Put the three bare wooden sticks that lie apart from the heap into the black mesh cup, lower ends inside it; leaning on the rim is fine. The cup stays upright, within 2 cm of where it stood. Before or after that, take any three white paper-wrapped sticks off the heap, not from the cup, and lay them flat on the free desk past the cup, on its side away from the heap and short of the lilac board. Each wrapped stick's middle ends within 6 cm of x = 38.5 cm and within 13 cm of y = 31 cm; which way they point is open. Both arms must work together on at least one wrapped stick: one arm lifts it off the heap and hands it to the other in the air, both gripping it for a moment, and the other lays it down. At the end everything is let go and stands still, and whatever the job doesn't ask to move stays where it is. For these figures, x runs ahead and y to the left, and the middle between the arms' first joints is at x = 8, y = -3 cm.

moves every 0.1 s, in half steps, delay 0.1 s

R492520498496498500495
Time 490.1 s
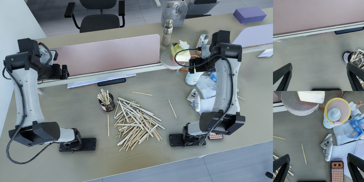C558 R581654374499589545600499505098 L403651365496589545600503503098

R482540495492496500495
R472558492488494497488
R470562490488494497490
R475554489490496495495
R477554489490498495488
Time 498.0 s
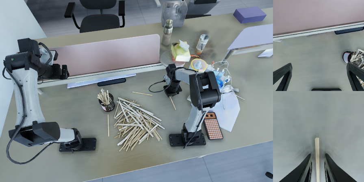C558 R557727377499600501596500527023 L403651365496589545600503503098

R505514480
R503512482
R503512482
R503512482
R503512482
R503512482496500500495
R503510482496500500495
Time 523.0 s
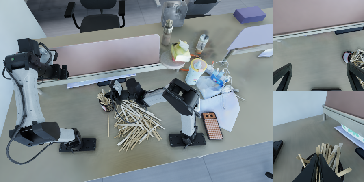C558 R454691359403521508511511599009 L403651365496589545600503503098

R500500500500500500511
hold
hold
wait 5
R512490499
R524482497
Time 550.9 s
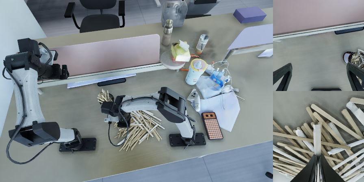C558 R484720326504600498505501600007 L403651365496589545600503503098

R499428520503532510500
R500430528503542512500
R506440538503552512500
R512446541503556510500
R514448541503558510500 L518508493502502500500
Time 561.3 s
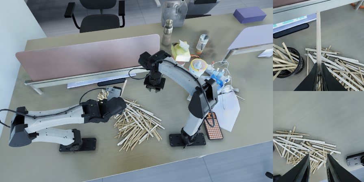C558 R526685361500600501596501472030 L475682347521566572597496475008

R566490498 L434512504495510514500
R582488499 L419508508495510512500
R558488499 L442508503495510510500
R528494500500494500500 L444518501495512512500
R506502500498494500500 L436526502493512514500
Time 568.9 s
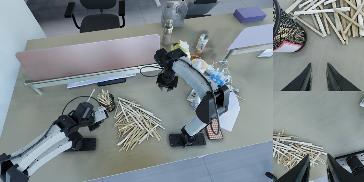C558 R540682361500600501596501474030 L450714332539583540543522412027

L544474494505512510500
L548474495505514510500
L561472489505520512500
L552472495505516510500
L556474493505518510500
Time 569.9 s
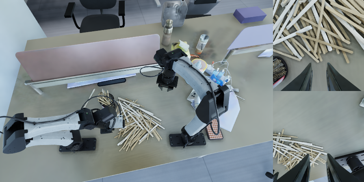C558 R540682361500600501596501474030 L470713322531592523504523403027

L563480485505530510505
L571478480503536512505
L563478485505530510500
L565480482503532510500
L573480476501538514500
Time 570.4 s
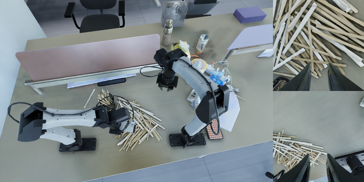C558 R540682361500600501596501474030 L482713319525595517482522404032

L563482481502530508500
L567482480502534508500
L573482476499540512500
L567482480499532510500
L569484478499536510500
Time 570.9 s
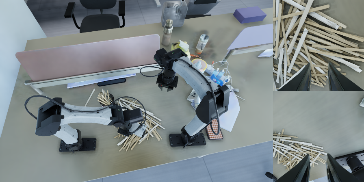C558 R540682361500600500596501474030 L494712316518598511461517410032

L574484474499540514500
L567486478500534508500
L569488480499536510500
L571484480499540514500
L567488482500534508500
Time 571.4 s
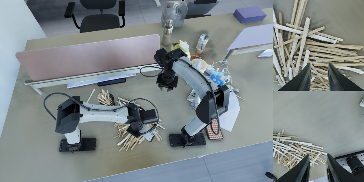C558 R540682361500600500596501474030 L506711313509599506442510419032

L561496483500532506500
L551498485500530508500
L557500485500530508500
L539500484500524506500
L529506486500518504500
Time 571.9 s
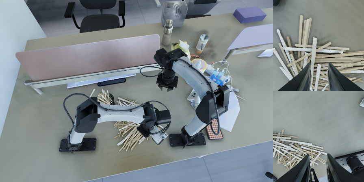C558 R540682361500600500596501474030 L516712312503600503428504431032

L521508487500514502500
L521512485500512502500
L519512485500510502500
L521510485500510502500
L521510487500510500500
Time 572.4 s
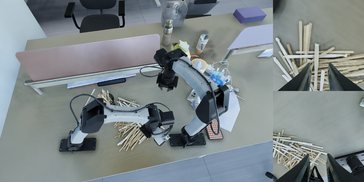C558 R540682361500600500596501474030 L519715312500600503424502435032

L521510487500510500500
L519508487500508500500
L517502487500506500500
L515498487
L515496487
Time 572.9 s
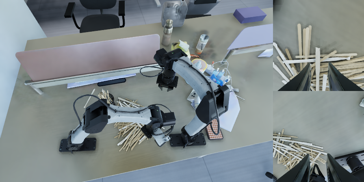C558 R540682361500600500596501474030 L520718312499600502422500437032

L515496487
L513496487
L511496489
L504498494
hold
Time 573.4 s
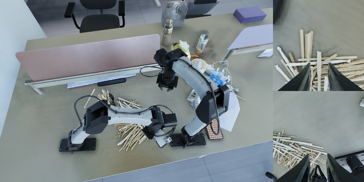C558 R540682361500600500596501474030 L522717310500600502421502439032

hold
hold
hold
L500510500500500500495
L502520500502500500495
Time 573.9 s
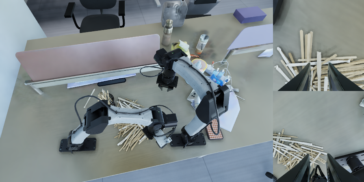C558 R540682361500600500596501474030 L522717310500600502421501439031

L500526498502500502494
L498526498
L496526500
L496526502
L492528502
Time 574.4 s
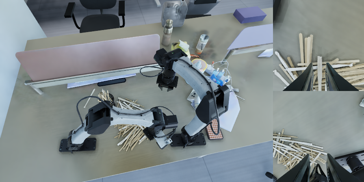C558 R540682361500600500596501474030 L523720310500600502421501439024

L488530501
L486528501
L486524501
L486518501
L488516501
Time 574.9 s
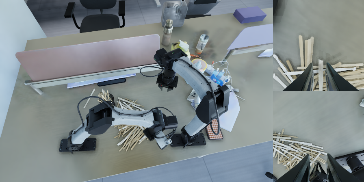C558 R540682361500600500596501474030 L523722310500600502421502439024

L488516501
L488514501
L490512501
L496506502
hold
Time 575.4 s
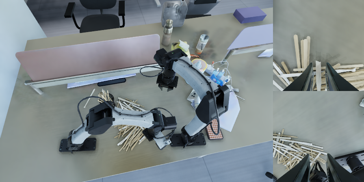C558 R540682361500600500596501474030 L522724310499600502421500439024

hold
L498500502500498500495
L500500502500498500495
L500500500500498500494
L500498500500498500494
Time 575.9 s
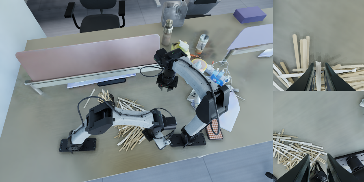C558 R540682361500600500596501474030 L522724310498600503421501439019

L500498500500498500494
L502498500500500500494
L500498500500500500495
L502498500500500500495
L502498500500500500495
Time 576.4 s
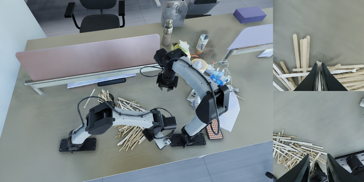C558 R540682361500600500596501474030 L522724310498600503421501439008

L502498500500500498495
L504498502500500498495
L500498500500500500507
hold
hold
hold
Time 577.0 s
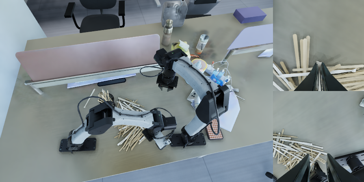C558 R540682361500600500596501474030 L522724310498600503421501439007

hold
L502488500
L502478500
L502458502
L502442502
L486430505500496494500
L471420510500492492500
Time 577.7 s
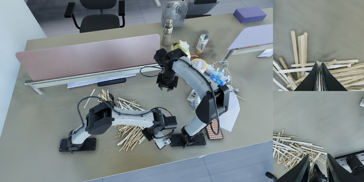C558 R540682361500600500596501474030 L520721310495600502421498439007

L449416515501488490500
L429426518500484492500
L425444522500482496500
L420456526500480496500
L416460525500480498500
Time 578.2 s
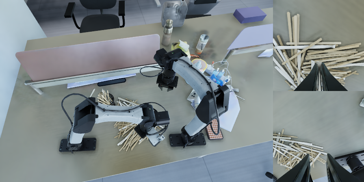C558 R540682361500600500596500474030 L510710311498600503425500434007

L412458527500480496500
L441466521500484496500
L439468521500486496500
L427472520500484498500
L410468525500482498500
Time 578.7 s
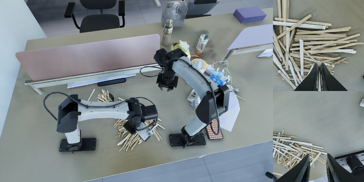C558 R540682361500600500596500474030 L496705315498600503432500427007

L437470519500486496500
L437474521500486496500
L427480522500484500500
L410476525500482500500
L439478519500488498500
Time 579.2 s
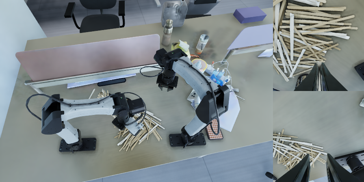C558 R540682361500600500596500474030 L482701319498600502440501420008

L437480519500490498500
L427484522500488500500
L408482525500486500500
L437484517502494498500
L437486517500496498500
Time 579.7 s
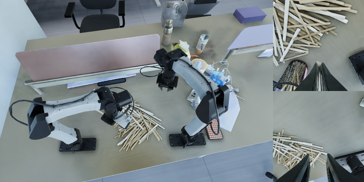C558 R540682361500600500596500474030 L469697324498600503450501413008

L427490522500494500500
L410488527500490500500
L410488527500490498500
L412490527500492500500
L412494527500494500500
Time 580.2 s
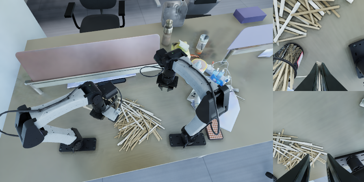C558 R540682361500600500596500474030 L454695330498600503461502408008

L414498527500494500500
L414500529500496500500
L416500529498496502500
L418504530498498502500
L420508532498498500500
